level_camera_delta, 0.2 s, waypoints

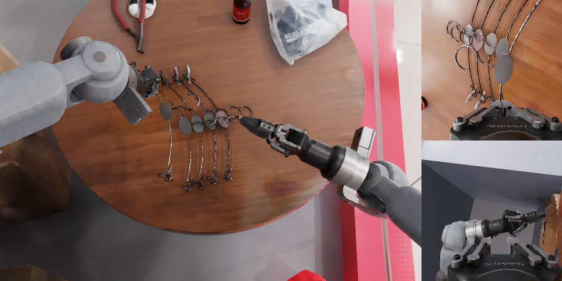R 69 820 395, -90 -19 38, -12 97 21, 25. L -122 917 512, 22 90 38, -77 40 -50, 2. Camera 1036, 0 92 40, 100 0 0

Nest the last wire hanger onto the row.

R500500500500500500501 L511513494500500498498
